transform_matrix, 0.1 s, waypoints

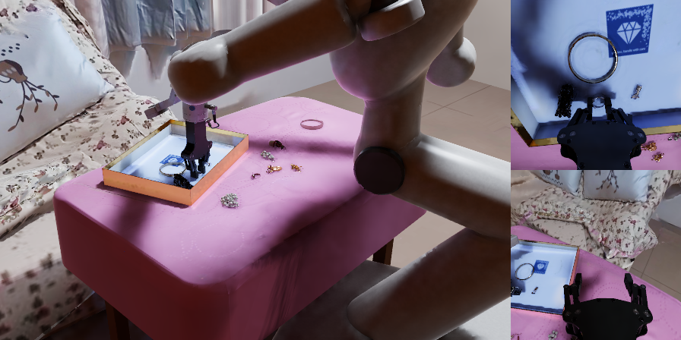R 466 -228 220, 81 11 -57, 15 -99 2, 69. L 438 53 20, 1 0 -100, -11 -99 0, 21. Camera -234 1141 704, 38 -79 -47, -90 -43 0
right matrix: 0.564 0.154 0.811 0.466 0.105 -0.988 0.115 -0.228 0.819 0.020 -0.573 0.220; gripper: 0.069
left matrix: 0.994 -0.110 0.006 0.438 -0.110 -0.994 -0.003 0.053 0.007 0.002 -1.000 0.020; gripper: 0.021

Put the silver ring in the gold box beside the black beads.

left matrix: 0.993 -0.114 -0.004 0.436 -0.114 -0.993 -0.001 0.052 -0.004 0.001 -1.000 0.016; gripper: 0.014
